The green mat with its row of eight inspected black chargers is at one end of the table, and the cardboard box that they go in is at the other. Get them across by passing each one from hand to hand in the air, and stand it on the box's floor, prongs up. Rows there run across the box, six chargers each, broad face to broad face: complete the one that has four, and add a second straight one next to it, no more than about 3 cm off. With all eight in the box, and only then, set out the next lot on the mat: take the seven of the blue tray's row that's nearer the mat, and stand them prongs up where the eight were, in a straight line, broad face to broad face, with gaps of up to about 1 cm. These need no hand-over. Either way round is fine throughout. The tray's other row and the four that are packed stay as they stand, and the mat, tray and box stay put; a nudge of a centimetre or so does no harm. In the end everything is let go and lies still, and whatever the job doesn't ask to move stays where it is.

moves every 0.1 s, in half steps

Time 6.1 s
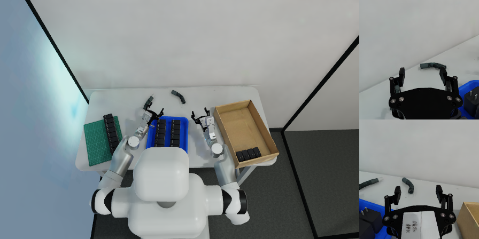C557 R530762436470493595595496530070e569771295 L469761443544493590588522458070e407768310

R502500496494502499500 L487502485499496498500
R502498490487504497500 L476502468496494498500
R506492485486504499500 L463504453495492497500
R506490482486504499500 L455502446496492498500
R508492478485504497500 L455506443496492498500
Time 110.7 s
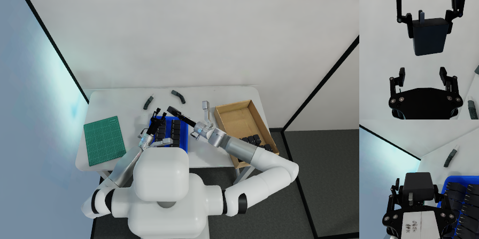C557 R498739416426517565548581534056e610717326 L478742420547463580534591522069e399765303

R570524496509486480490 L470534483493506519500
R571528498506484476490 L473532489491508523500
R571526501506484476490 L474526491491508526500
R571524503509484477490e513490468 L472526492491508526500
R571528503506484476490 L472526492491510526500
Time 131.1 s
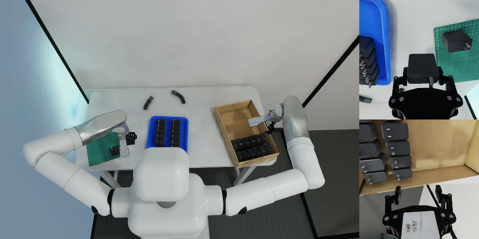C557 R620763408499598521478479595068e615692316 L428773393497599515401499486056e376681332

L435502510500490497490
L432500510502490499490
L434500508500490500490
L458500506500492500490
L465500505500492500490
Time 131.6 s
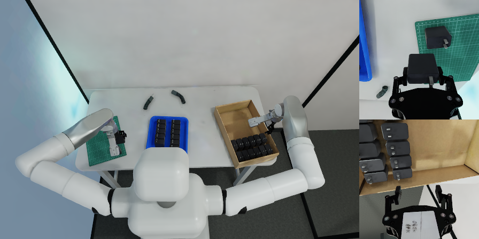C557 R620763408499598521478479595068e615692316 L415773395497599515402500479056e370686325

L464500504500492500490e489520483
L473500505e490518488
L483500504502494499490
L480500504500492500490
L484498503
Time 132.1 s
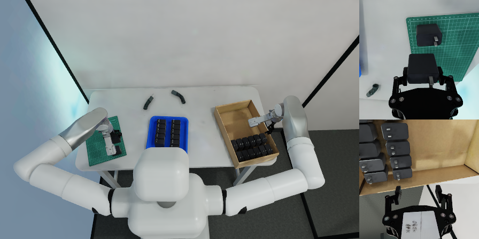C557 R620763408499598521478479595068e615692316 L409773395496599515404500473056e369688322

L488500502500496500490
L486500502500494500490
L484500503500494500490
L484500503500494500490
L484500503500494500490
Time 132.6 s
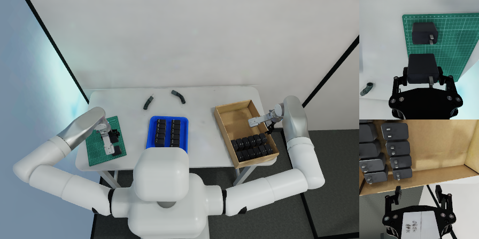C557 R620763408499598521478479595068e615692316 L405773396495599514405500469056e368689321

L484500503500494500490
L490498501
L494498499
hold
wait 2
L499518498
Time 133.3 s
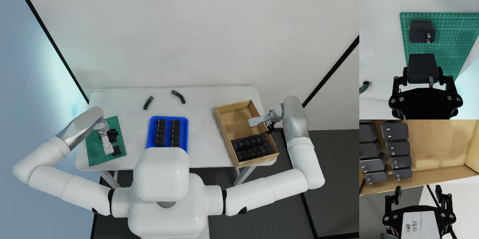C557 R620763408499598521478479595068e615692316 L404773396495599514405500467056e368689321

L500534497
L502552493
L505562493
L504566492
L502564490e499530511
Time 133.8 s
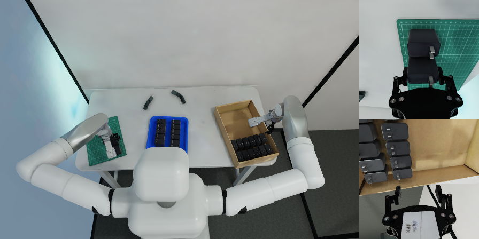C557 R620763408499598521478479595068e615692316 L404787396495599515405500467056e368692323

L502550493e499530508
L505536496
L503516500500498500514
L501504502500500500514
L501500502500500500512
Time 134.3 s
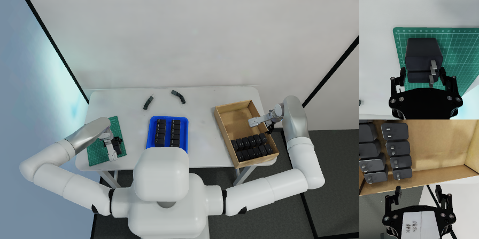C557 R620763408499598521478479595068e615692316 L404793395495599514406499467066e368695324

hold
L503478503
L501454502
L517430504
L529420504
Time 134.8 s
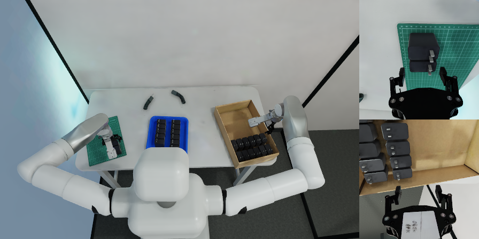C557 R620763408499598521478479595068e615692316 L404785394494599512406499466069e368694323

L550442507504506499500
L565468509504510499500
L572488502500512500500
L573494504500512500500
L575500502500512500500
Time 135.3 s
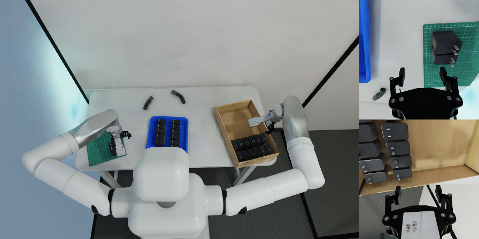C557 R620763408499598521478479595068e615692316 L421777396496599514404500473069e373689330

L575504500500512500500e535470549
L575504500500512500500e540468548
L571504501501512502500
L572504502501512502500
L575504500500512500500
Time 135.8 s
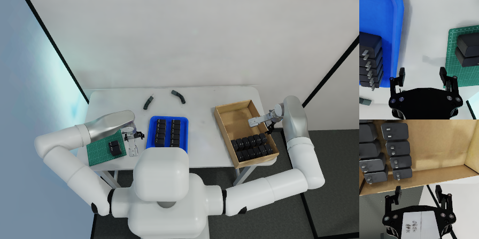C557 R620763408499598521478479595068e615692316 L438778396497599515402500481069e381684341

L575504500500512500500
L574504501500510500500e554478543
L575504502502510499500e557476541
L566504505501510502500
L541504502500508500500
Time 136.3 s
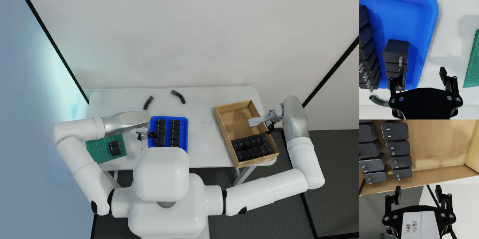C557 R620763408499598521478479595068e615692316 L457779396498599516400500491069e394680352

L537502500500508500500
L540502501500508500500
L534502500500506500500e533484514
L525502502500506500500e526482509
L519500505501510502500
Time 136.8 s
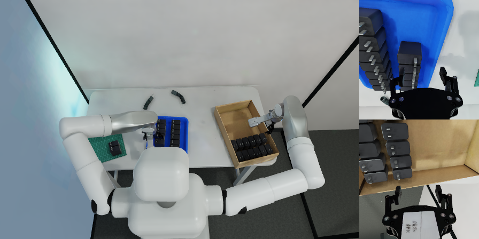C557 R620763408499598521478479595068e615692316 L465779397499599516400500497069e401678355

L513500500500506500500
L513500500502506499500
L517500502502506499500
L520502499500506500500
L518502500500506500500
